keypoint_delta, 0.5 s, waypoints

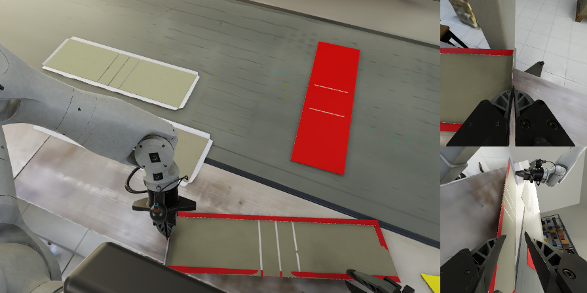R 284 686 50, -65 38 66, 0 -87 49, 41. L -135 734 153, 0 83 -56, -100 0 -1, 2. Camera 771, 0 87 49, 100 0 0

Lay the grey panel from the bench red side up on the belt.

R501496507500503500501495504 L500499516504484479495483479
